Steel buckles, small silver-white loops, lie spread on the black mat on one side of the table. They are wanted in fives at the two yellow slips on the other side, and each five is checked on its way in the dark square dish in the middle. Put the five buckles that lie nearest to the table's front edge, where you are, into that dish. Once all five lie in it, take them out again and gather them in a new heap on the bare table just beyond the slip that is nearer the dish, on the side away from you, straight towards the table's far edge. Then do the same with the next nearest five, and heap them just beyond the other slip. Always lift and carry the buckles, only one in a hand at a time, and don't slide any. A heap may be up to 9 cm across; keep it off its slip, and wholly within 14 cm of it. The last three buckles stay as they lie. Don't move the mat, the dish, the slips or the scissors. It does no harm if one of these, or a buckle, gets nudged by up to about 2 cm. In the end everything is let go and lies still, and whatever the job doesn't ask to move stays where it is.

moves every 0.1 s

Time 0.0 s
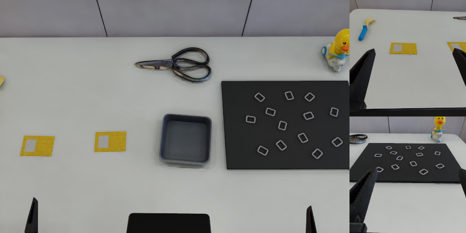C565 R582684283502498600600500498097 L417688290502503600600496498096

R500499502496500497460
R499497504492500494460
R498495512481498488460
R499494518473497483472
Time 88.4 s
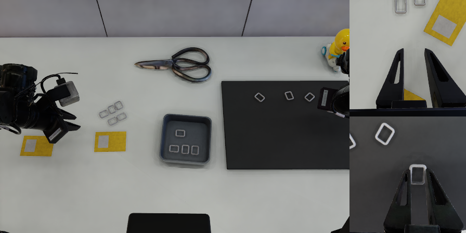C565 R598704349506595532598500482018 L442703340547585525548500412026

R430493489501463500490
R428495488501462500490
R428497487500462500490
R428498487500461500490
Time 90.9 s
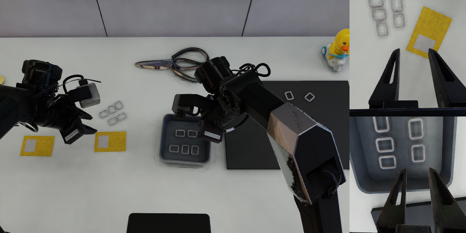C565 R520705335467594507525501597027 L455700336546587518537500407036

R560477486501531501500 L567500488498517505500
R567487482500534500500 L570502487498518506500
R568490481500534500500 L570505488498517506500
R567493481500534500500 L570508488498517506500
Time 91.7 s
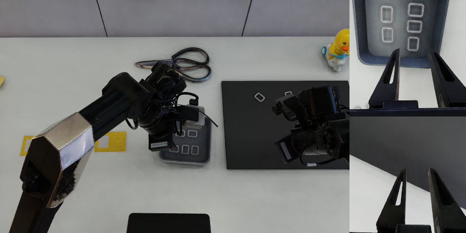C565 R569700322486594530592501540027 L505702327536593499496500400036

R528506492500514500500 L529522496499507503500
R512504497500506500500 L511515497499503503500
R504502498 L504507500
L501503499
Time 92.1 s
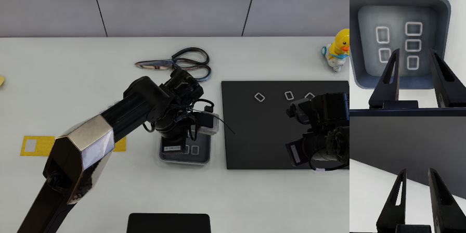C565 R574702321488594531595501532027 L509707326533594497492499400036

hold
hold
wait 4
L499516500
L499532500
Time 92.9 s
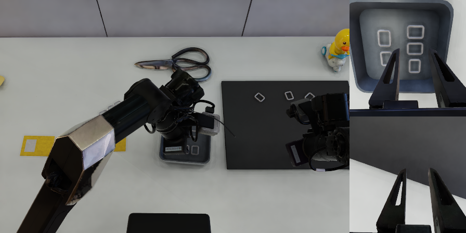C565 R574701321488594531595501532027 L510710327534594498492501400036

L497529498
L497516498
L499504501500500499464
L499501500500500499464
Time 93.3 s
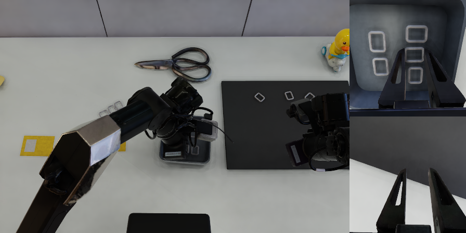C565 R574701321488594531595501532027 L509716326534594497492500400024

L499500500499500500477
L499500500499500500477
L499501500499500500477
L499481500
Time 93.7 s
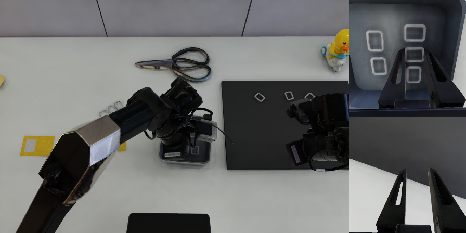C565 R574701321488594531595501532027 L509715325533594496492499400024

L499459500
L502466502
L503486503
hold
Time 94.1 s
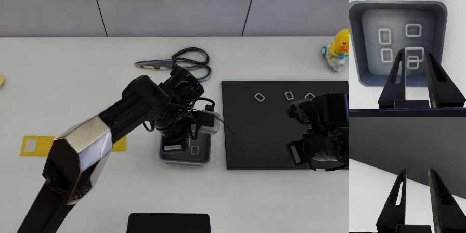C565 R574701321488594531595501532027 L510704326535594498492500400024

L499503500
L499502500
hold
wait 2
L491498503500498500490
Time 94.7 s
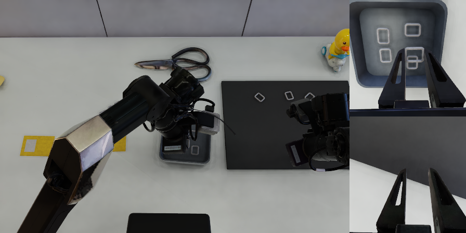C565 R574701321488594531595501532027 L509705326534594497492499400024

L482495505500495500490
L460492511500488500490
L444489516501482499490
L430491518501479500490
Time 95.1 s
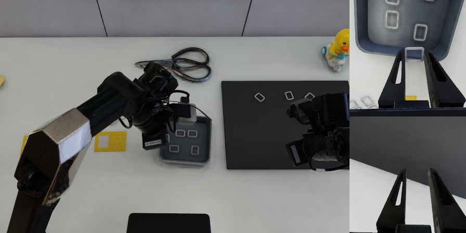C565 R574701321488594531595501532027 L494705331533594501508498400024

L426492518502478500490
L426495517501478499490
L426496517501478499490
L426498518501477500490
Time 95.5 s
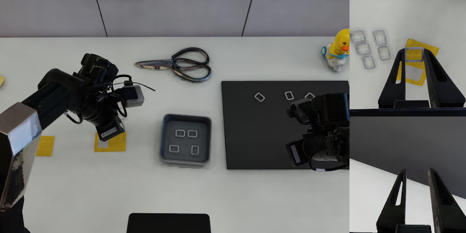C565 R574701321488594531595501532027 L466705338531594511537498407024

L428500518501477500490
L428502518501477500490
L427504518501477500490
L427506518501478500490
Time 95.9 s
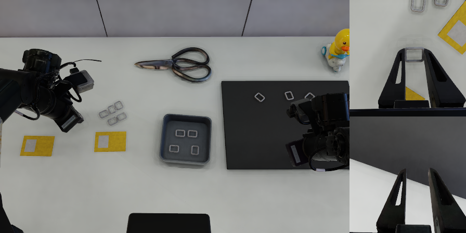C565 R574701321488594531595501532027 L438706346527594520563499422024

L427508518501478500490
L435514516501480500490
L443520514500482500490
L467522507499490500490
